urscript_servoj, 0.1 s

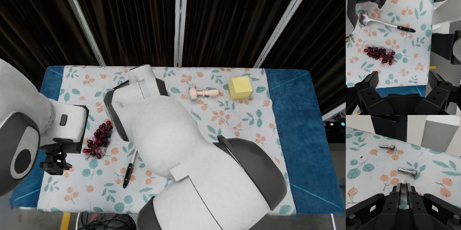R joints 49 45 -20 -96 16 89 131, 374 9 49, -68 -33 -66, -43 90 0, 9. L joints 1 -40 -1 -154 0 113 45, 325 251 308, -3 1 -100, -100 0 3, 85. Camera 192 -3 869, 38 1 -92, 4 -100 1
servoj([0.8638, 0.7900, -0.3491, -1.6839, 0.2791, 1.5608, 2.2803]) # right
rq_move(227) # right
servoj([0.0092, -0.7023, -0.0116, -2.6920, 0.0032, 1.9656, 0.7862]) # left
rq_move(0) # left

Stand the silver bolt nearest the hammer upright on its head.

servoj([0.8619, 0.7954, -0.3475, -1.6818, 0.2814, 1.5651, 2.2761]) # right
rq_move(255) # right
